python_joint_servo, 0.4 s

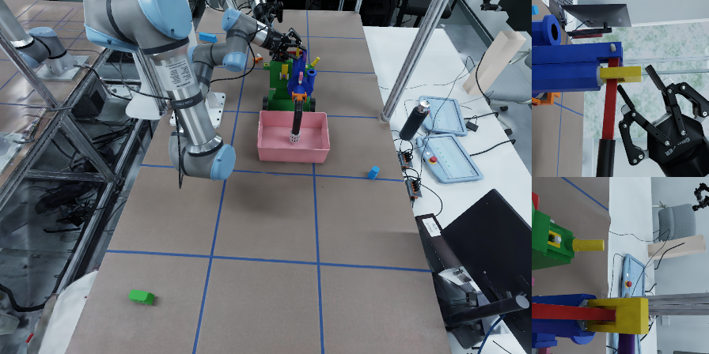R joints 24 -59 127 -82 56 -31, 497 -92 398, 83 24 -51, 53 -1 85, 46. L joints -29 -111 -108 -180 -97 -106, 368 40 399, 25 -96 -11, -1 -11 99, 71. Camera 420 -1132 1012, -3 57 -82, 100 5 0
right.servo_j([0.417, -1.032, 2.217, -1.423, 0.985, -0.536])
right.gripper.move(0.046)
left.servo_j([-0.505, -1.929, -1.888, -3.143, -1.685, -1.853])
left.gripper.move(0.071)

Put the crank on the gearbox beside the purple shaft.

right.gripper.move(0.045)
left.servo_j([-0.510, -1.915, -1.901, -3.147, -1.688, -1.855])
left.gripper.move(0.072)
